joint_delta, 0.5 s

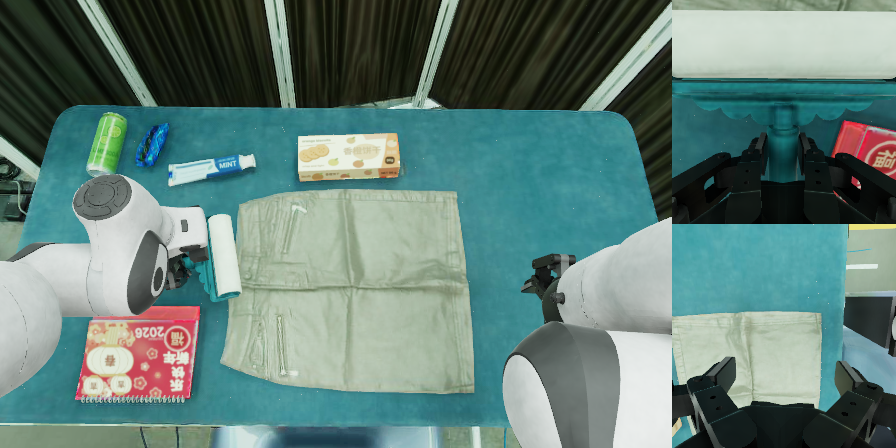R joints -1 -41 0 -153 -1 113 45, 333 -260 322, 1 -1 -100, -100 3 -1, 85. L joints 2 11 4 -146 2 158 33, 457 297 72, 2 2 -100, -96 -27 -2, 26. Camera 242 -4 885, 36 1 -93, 5 -100 1

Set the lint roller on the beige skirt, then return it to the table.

L567549501535457504611475
